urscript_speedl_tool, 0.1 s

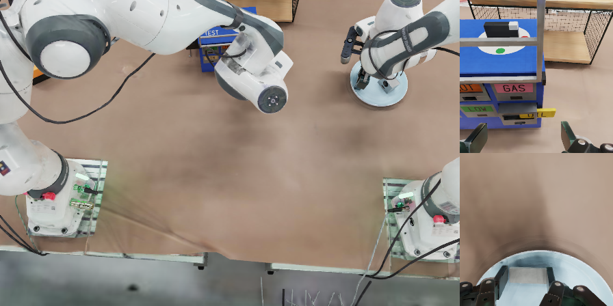R 422 1039 621, 2 100 -2, 33 1 94, 48. L 71 965 642, -8 67 74, 99 0 11, 82. Camera 1061, 0 94 34, 100 0 0

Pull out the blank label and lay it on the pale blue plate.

speedl(in_tool([0.000, 0.000, 0.000, 0.00, 0.00, 0.00]), a=5) # right
rq_move(229) # right
speedl(in_tool([-0.003, -0.001, 0.002, 0.00, 0.00, 0.00]), a=5) # left
rq_move(1) # left
